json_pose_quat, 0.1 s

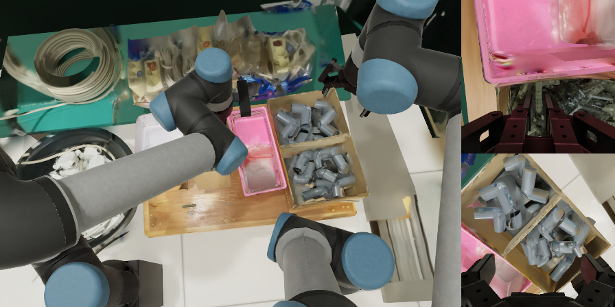R 335 -309 306, -1 0 -100, -65 -76 1, 85. L 403 -24 109, 0 0 -100, -100 0 0, 13. Camera -9 -24 933, 37 -2 -93, -10 -99 -1
{"right": {"position": [0.335, -0.309, 0.306], "rotation": [0.001, 0.938, -0.348, -0.006], "gripper": 0.085}, "left": {"position": [0.403, -0.024, 0.109], "rotation": [0.000, 0.708, -0.706, -0.001], "gripper": 0.013}}

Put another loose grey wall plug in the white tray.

{"left": {"position": [0.402, -0.024, 0.095], "rotation": [0.001, 0.708, -0.706, -0.002]}}
